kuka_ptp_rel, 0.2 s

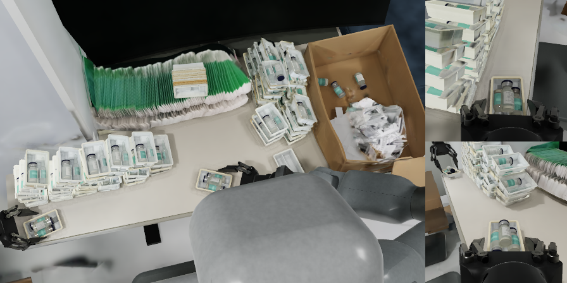R joints -28 29 -57 93 45 13 -12, 398 -74 25, 38 78 -50, 90 -44 0, 74. L joints 37 -22 18 -64 -21 -17 63, 386 425 28, 12 -59 -80, -98 -20 0, 74. Camera -18 38 1350, 38 -9 -92, -23 -97 0

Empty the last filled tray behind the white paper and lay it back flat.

R: PTP_REL {A1 0.00, A2 0.91, A3 -0.02, A4 -0.73, A5 -0.08, A6 -0.12, A7 0.14}
R: GRIP(75.2)
L: PTP_REL {A1 0.00, A2 -0.52, A3 0.14, A4 0.12, A5 0.38, A6 0.15, A7 -0.36}
L: GRIP(75.5)
